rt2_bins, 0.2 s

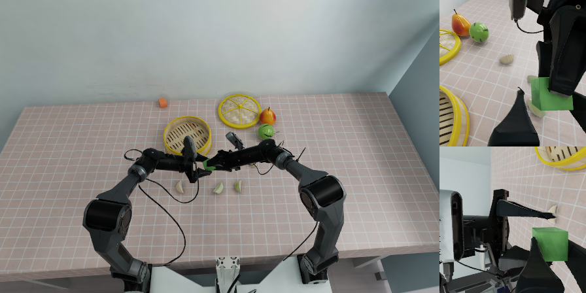R 333 27 172, 6 89 -46, 6 -46 -89, 32. L 334 52 164, 17 -81 -56, -97 -23 4, 56. Camera -159 10 1023, 56 -1 -83, -5 -100 -2

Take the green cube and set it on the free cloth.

0 128 128 128 128 128 128 209 128 128 128 128 128 128 125
